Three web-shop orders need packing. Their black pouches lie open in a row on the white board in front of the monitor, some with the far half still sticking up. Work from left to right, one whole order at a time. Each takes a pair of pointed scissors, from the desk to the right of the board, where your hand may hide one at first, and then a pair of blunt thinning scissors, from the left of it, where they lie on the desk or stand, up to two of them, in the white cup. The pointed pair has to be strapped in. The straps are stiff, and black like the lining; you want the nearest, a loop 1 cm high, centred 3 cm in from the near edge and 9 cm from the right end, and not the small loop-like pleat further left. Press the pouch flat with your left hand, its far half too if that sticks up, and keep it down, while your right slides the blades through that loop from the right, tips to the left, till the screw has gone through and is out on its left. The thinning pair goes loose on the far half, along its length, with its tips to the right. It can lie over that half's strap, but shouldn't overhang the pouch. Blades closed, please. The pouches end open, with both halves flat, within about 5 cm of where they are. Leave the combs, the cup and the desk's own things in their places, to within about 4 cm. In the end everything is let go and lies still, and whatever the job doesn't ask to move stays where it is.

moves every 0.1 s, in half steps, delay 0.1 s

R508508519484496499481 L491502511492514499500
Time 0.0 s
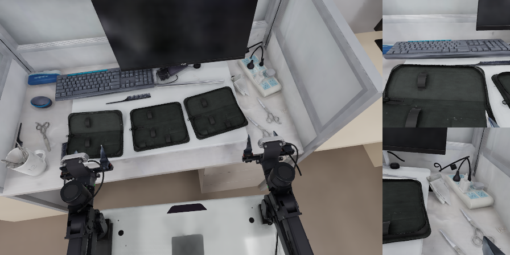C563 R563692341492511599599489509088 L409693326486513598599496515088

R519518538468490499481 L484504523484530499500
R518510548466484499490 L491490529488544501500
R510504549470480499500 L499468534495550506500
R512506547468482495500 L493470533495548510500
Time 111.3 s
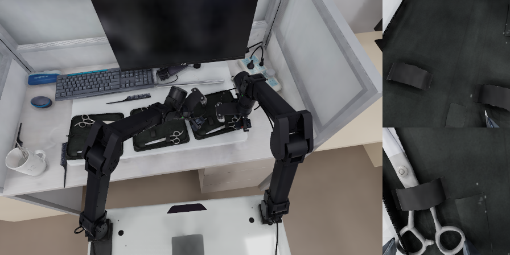C563 R546717365490599495494505600056 L506715378558572539557499418087

R490498499 L493540485491500507500
R490498499 L493540485491500507500
R492498499 L493540485491500507500
R492498497 L493540485491500507500
R494498497 L493540485491500507500
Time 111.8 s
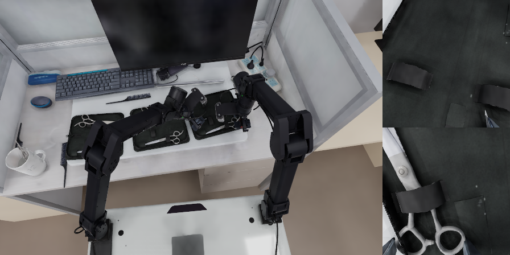C563 R545717365490599495494504600056 L506715378558572539557499418087

R494498497 L493540485491500507500
R496498498 L493540485491500507500
R496498498 L493540485491500507500
L493540485491500507500
L493540485491500507500
L493540485491500507500
L493540485491500507500
R498500498500502502515 L493540485491500507500
R498500498500502502515 L493540485491500507500
R504502502500500498509 L493540485491500507500
R513506507503502492500 L493540485491500507500
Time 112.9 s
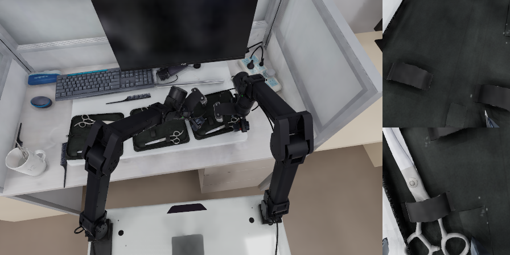C563 R543716364485599494494505600069 L506715378558572539557499418087

R515504507503502492500 L493540485491500507500
R511504507 L493540485491500507500
R506504503 L493540485491500507500
R516474503500506502500 L493510487489484511500
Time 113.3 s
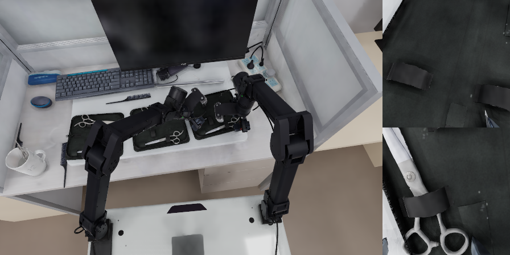C563 R544716364488599495495505600069 L506715378558572539557499418087

R526444502501514508500 L491482487487468513500
R543430488503518512500 L489462487485460515500
R551430475503520514500 L489440491487458509500
R556448463501518514500 L482442494490460503482
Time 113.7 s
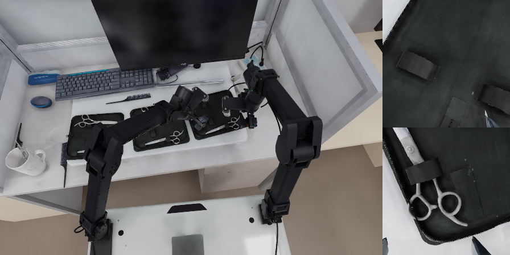C563 R551707364484599498504502600069 L505711376543579544571501430087

R554468457501516514500 L475462492490466501482
R548476458503512512500 L471478489490470503491
R548474460505510512500 L465482487490470503500
R550474460505512512500 L461480484492470501500
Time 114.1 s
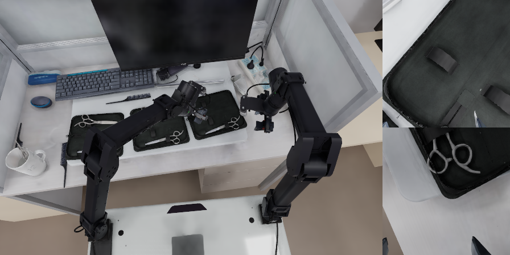C563 R563700357477597502517502599069 L500704375530582548584501446070

R550476460503512512500 L459482486492472499500
R548476460505510512500 L453490486492470501500
R548476458505510512500 L447496483490470501500
R548476460505510512500 L447498483490470501500
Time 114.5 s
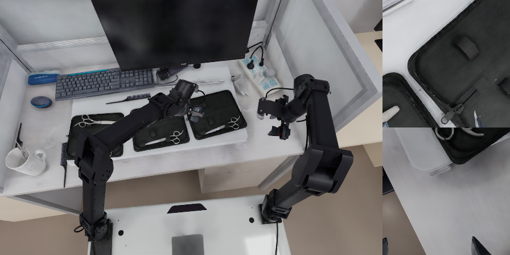C563 R574695349471595507527501596069 L493700372520584550592500462070

R524486476503504508500 L439494482490464501500
R501494492 L432492480490460501500
R492496499 L422492477488456501500
R492496499 L422492477488456501500
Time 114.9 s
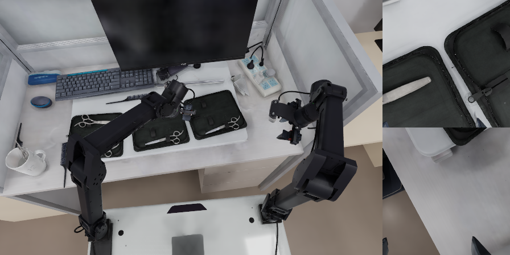C563 R580693346469594510531500595069 L481698369508587549599500483070

R494498499 L422494475486456501500
R494498499 L422496473486456499500
R496498500 L422494473486454499500
L422494473488454499500
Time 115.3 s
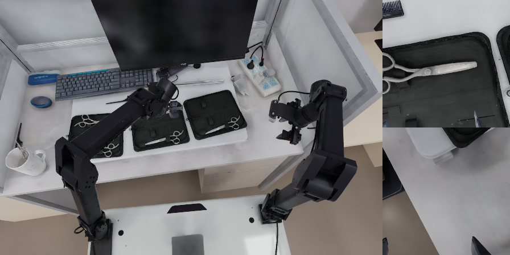C563 R579693346468594510530500595069 L467695365495590543599500511070

L424492473488456497500
L424490473488456497500
L424494473486456497500
L424494471486456495500
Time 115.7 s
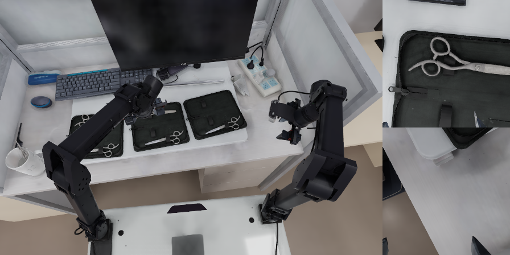C563 R579693346467594510530500595069 L453692360486593535593500538070

L426490471489456493500
L430490470489456491500
L430494470489456491500
L432494470489456491500
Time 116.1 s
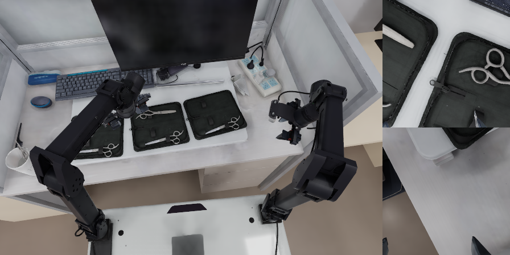C563 R579693346467594510530500595069 L439690356480595525579500562070

L432492470489458491500
L432492470489458489500
L434490470491458487500
L434492470491456487500
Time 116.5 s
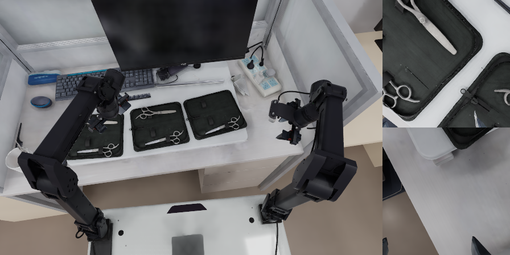C563 R579693346467594510530500595069 L426687352480597515560500580070

L434494470491456487500
L434494470491458487500
L436494472493458487500
L436496472495458488500
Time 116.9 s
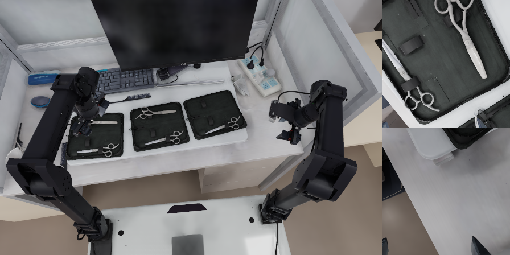C563 R579693346467594510530500595069 L412685347483598507535500594070

L436498472495458486500
L436498472495458486500
L438500472495458486500
L438504472495458486500
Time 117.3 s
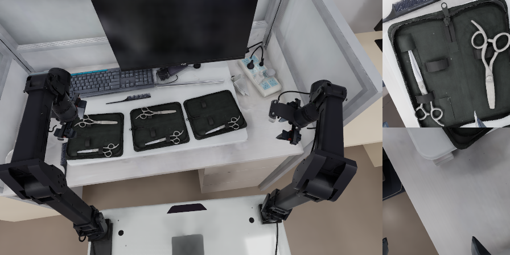C563 R579693346467594510530500595069 L398684343488599502508499600070

L438506474497458484500
L438506474497458484500
L440504474499458484500
L440506474499458484500
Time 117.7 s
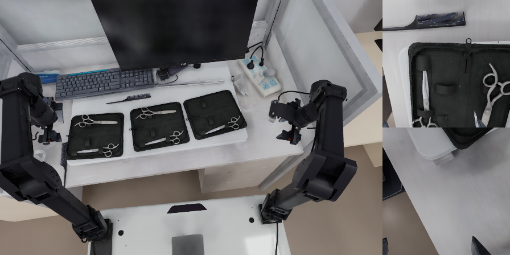C563 R579693346467594510530500595069 L385684339495600500481499598070

L440504476501458484500
L440504478501458484500
L440504478501458484500
L440506476503456484500
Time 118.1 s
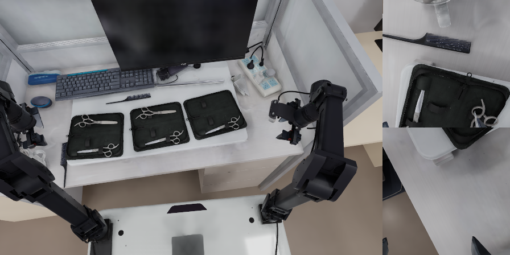C563 R579693346467594510530500595069 L371683335501600502455498589070

L440506476505456484500
L440504478507458487500
L446504481507460487500
L455504486507466489500
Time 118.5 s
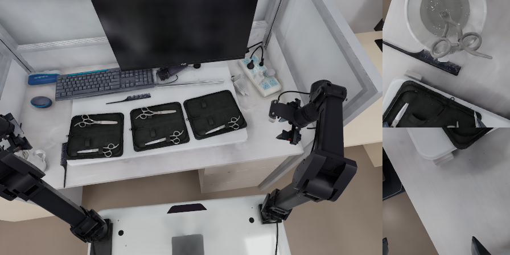C563 R579693346467594510530500595069 L357684331504600508433497574070

L467504489505472488500
L484504495505484490500
L489506493503486492500
L486504495503484492500
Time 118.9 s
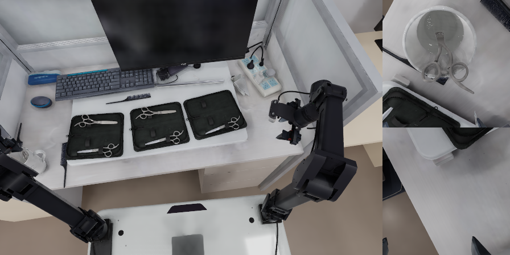C563 R579693346467594510530500595069 L350684329505599511423497563070

L484504495503484492500
L490506495503486492500
L492506495503488492500
L492504497505490492500
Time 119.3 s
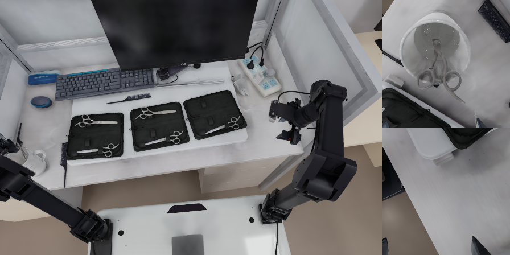C563 R579693346467594510530500595069 L346684328505599513418496557070

L490504497505490492500
L490504497503490492500
L496506498503492494500
L504506498501494492500
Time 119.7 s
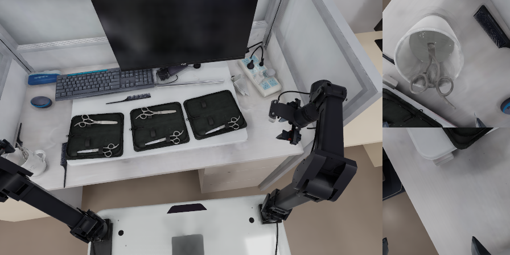C563 R579693346467594510530500595069 L343684327504599515415496553070

L506506501501496494500
L508504501501498494500
L506504501501498494500
L506504501501498494500
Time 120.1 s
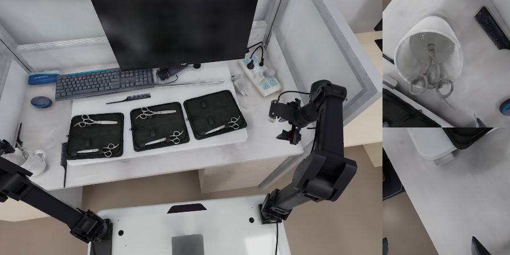C563 R579693346467594510530500595069 L343684327505599515415496552070

L506504499
L504502500
L502502500
hold
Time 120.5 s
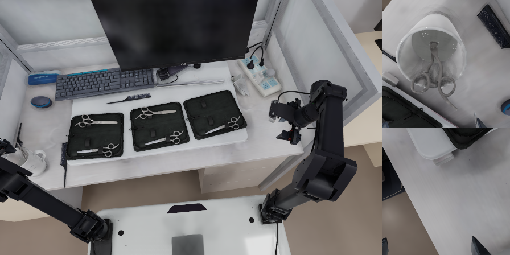C563 R579693346467594510530500595069 L344684327507599515414498552070

hold
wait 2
L506522505498504504500
L511546509493510509500
L505550511495508512500
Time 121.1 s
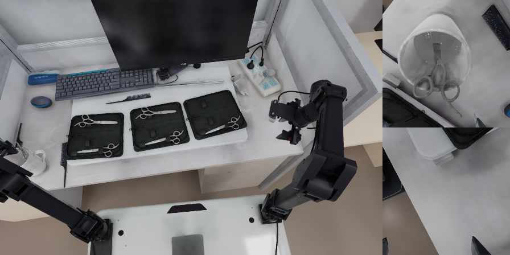C563 R579693346467594510530500595069 L345688327508599514415500552070

L499540514499506512500
L495532510501502508500
L493530505501500506500
L495524506
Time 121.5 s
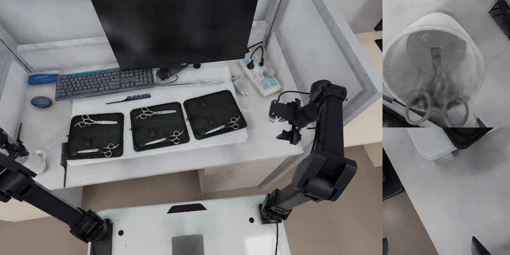C563 R579693346467594510530500595069 L347697329506599512417498555070

L495518506
L496506504
L496498502
L498496502500502504460
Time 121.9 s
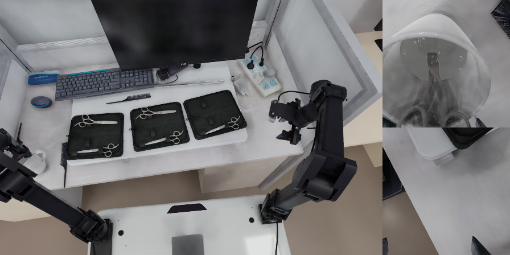C563 R579693346467594510530500595069 L347700329505599513417497555070

L498496500500502504460
L498496500500500504460
L498496500500500504460
L498498500500500502460
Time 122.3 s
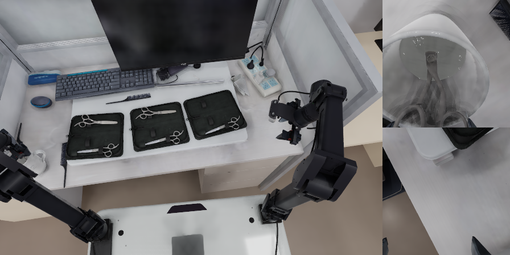C563 R579693346467594510530500595069 L347700330504599513417496556057

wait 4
L500496502
L500492504
L509472507496512500490
L519456510490526499490
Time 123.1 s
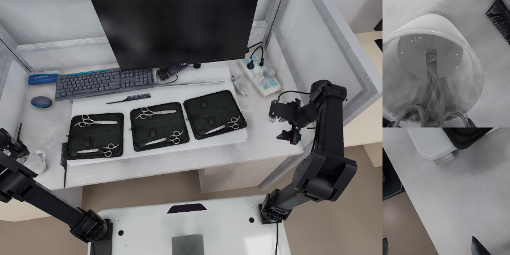C563 R579693346467594510530500595069 L346698330503599513417495556057

L529444509488534501490
L537438509486540501490
L533436507491538507490
L532442505499536516490
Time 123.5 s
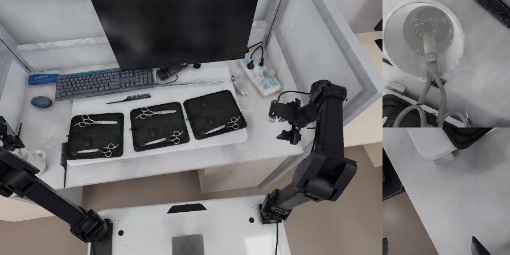C563 R579693346467594510530500595069 L350686333501600507431496572057

L530442505502534520490
L526434504506534525490
L526436504504534524490
L528436507504532526490
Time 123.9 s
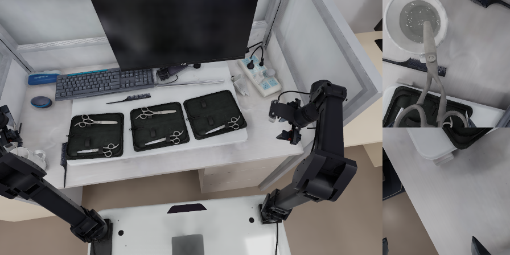C563 R579693346467594510530500595069 L356674335490599511449485585057

L516462501500520518490
L504486500499510506490
hold
L496504500
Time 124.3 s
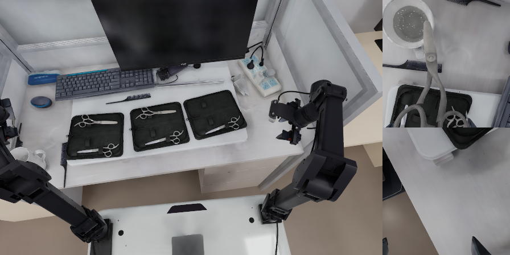C563 R579693346467594510530500595069 L359667335482597515461479590057

L498504502
L498504502
hold
hold
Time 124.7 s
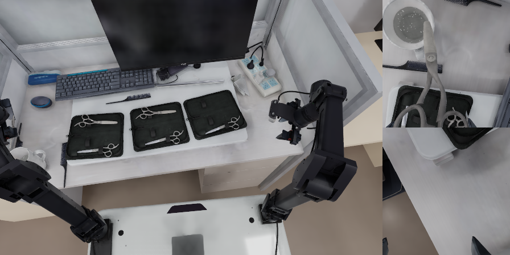C563 R579693346467594510530500595069 L359667335483597514461480590057

hold
L519502508498516504490
L541504514495530508490
L550504519497540512490
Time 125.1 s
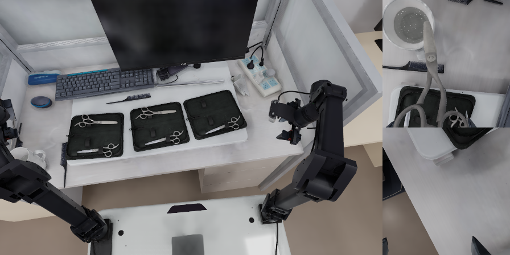C563 R579693346467594510530500595069 L361668335483598513466482592057

L550502521499542514490
L544502520499542516490
L544502520499540516490
L544502520499540514490
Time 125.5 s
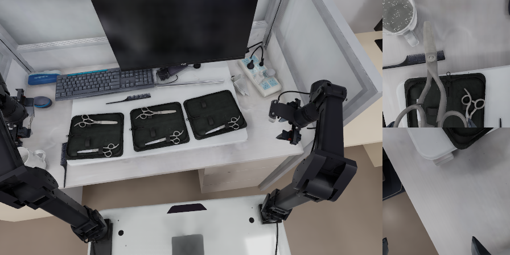C563 R579693346467594510530500595069 L371669339480597516494482598057

L544502520499542514490
L544504520501542516490
L546502520503542516490
L546500522505540514490
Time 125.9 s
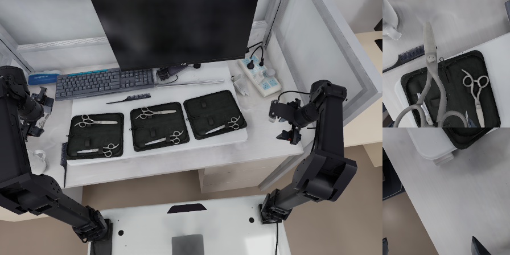C563 R579693346467594510530500595069 L381671342479595521522484596057

L544502522505540514490
L544502522505540514490
L546502522507542515490
L546502524507542515490
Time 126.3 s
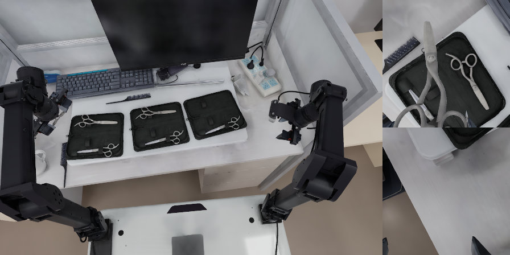C563 R579693346467594510530500595069 L390672346479594528548485586057

L546500524509542513490
L546500524509540513490
L548500524511540513490
L548502526511542511490
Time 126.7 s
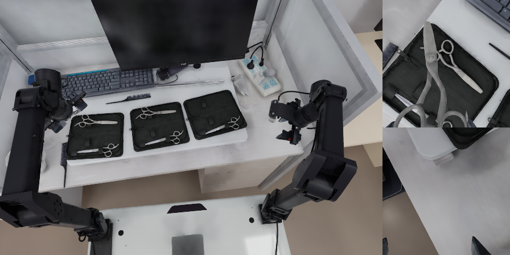C563 R579693346467594510530500595069 L400673349482591537571486569057

L548502526511542511490
L550502527513542509490
L554502527513542507490
L554500527516542505490
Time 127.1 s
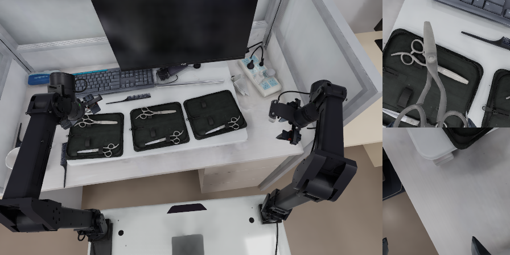C563 R579693346467594510530500595069 L409675353487588545587489548057

L554502527516544505490
L564504530516542505490
L571506533516540503490
L554502525512528501490
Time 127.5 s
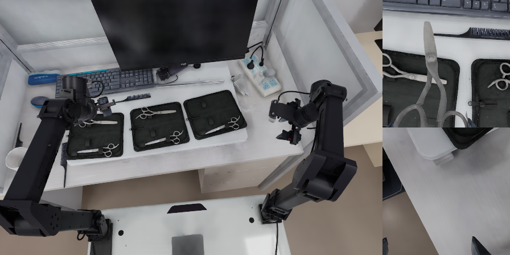C563 R579693346467594510530500595069 L419677357497585553597490522057

L552504527512528501490
L562512530514532501490
L552510525512526499490
L554508525512528499490
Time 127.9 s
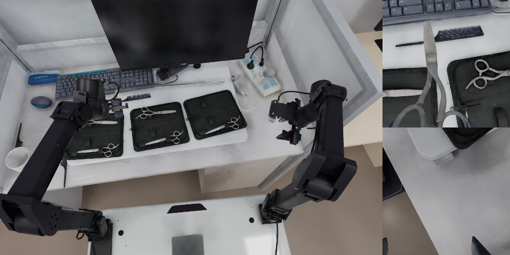C563 R579693346467594510530500595069 L429680360506582557599490503057

L564508530514534499490
L554508525512528499490
L556508523512528497490
L566510528514532497490
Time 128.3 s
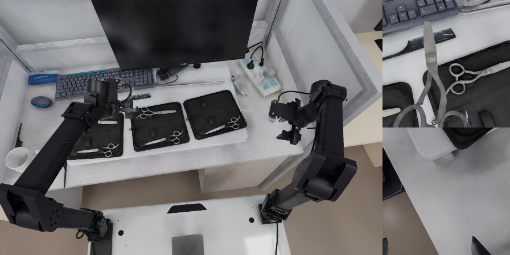C563 R579693346467594510530500595069 L438683364516579559599491485057

L556506523512528497490
L558506523512530497490
L566508528514534495490
L558506521511528495490
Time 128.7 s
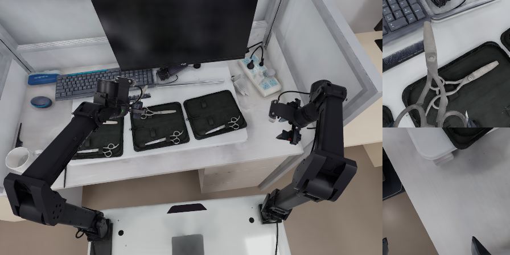C563 R579693346467594510530500595069 L448686368526577558594492468057

L560502522512530495490
L568506526515534493490
L558500521513528493490
L560498522513530491490
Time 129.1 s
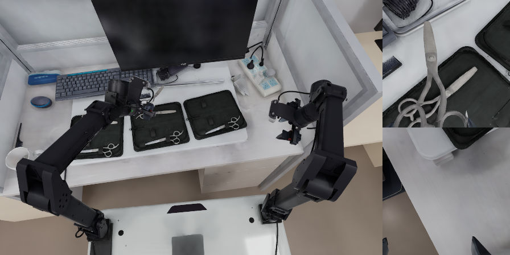C563 R579693346467594510530500595069 L458691371538574555587492451057

L570498527517534492490
L558498521513528491490
L560498520513530491490
L570498527515536489490
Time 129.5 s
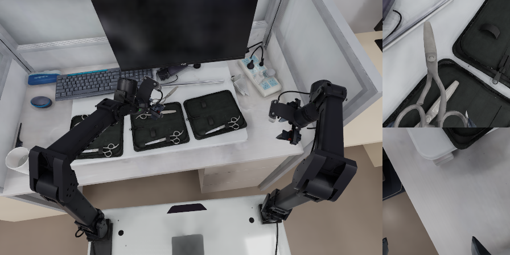C563 R579693346467594510530500595069 L467693375549571551577493436057

L561496518513530491490
L563498514511532491490
L570498523513536489490
L559498515509530489490
